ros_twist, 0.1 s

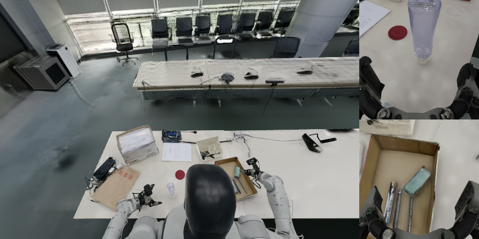R 450 -444 176, 73 32 -60, 38 -92 -2, 120. L 253 252 174, 47 -81 -35, -87 -50 0, 120. Camera -53 70 1305, 68 2 -73, 1 -100 -2

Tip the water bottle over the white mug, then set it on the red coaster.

right_twist: {linear: {x: 0.000, y: 0.000, z: 0.000}, angular: {x: 0.00, y: 0.00, z: 0.00}}
right_gripper: {position: 0.120}
left_twist: {linear: {x: -0.016, y: -0.035, z: -0.008}, angular: {x: -0.06, y: 0.01, z: -0.12}}
left_gripper: {position: 0.120}
